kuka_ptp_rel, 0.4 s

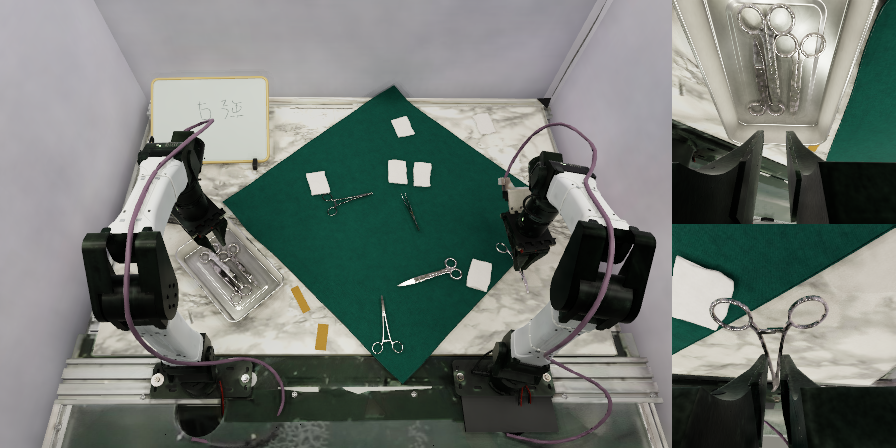R joints -12 94 65 -64 0 -20, 231 -366 70, -5 1 -100, 13 -99 -1, 12. L joints 1 93 74 -72 0 -41, 258 290 110, -2 1 -100, 68 -73 -2, 21. Camera -172 45 946, 49 -1 -87, -1 -100 1

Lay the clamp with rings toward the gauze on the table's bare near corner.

R: PTP_REL {A1 -18.69, A2 4.67, A3 3.74, A4 0.91, A5 -0.08, A6 -12.35}
R: GRIP(0.0)
L: GRIP(20.6)
